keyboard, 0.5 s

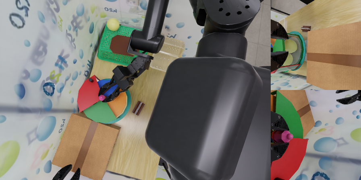R -151 665 71, -74 40 -53, -58 0 81, 26. L -242 593 -224, 25 82 52, -93 6 35, 27. Camera 973, 0 99 16, 100 0 0

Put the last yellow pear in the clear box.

R> f1 z18
